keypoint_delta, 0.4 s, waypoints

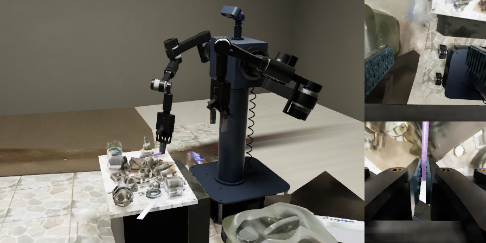R -107 818 1778, -12 98 -13, -75 0 66, 5. L 152 550 1433, -1 100 1, -41 -1 91, 84. Camera 894, 0 34 94, 100 0 0

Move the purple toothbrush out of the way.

R426386605512504528531504532 L500500500500499500500499500
